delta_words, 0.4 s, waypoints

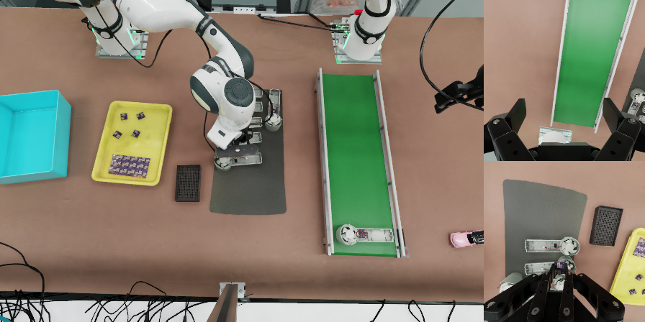R -32 914 375, -8 100 3, -99 -8 -12, 25. L 491 574 326, 5 100 4, -99 6 -11, 88. Camera 1039, 1 95 32, 100 -1 0

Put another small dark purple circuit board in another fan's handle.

R right 32 down 45 near 28 tipnear 3 cw 1 tipleft 2 close 25 L open 1
